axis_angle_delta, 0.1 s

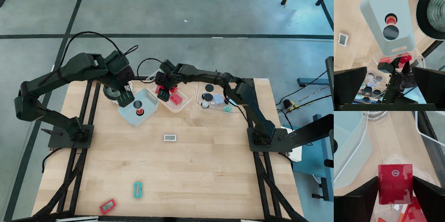R 271 57 55, 12 50 -86, 97 -25 -1, 48. L 137 188 256, 17 -38 -91, 89 45 -2, 73. Camera -264 23 935, 41 0 -91, 2 -100 1

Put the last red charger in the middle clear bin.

right position: 0.1 0.2 0.6; rotation: 0.83 -0.55 0.07 1.6; gripper: 0.5
left gripper: 7.4
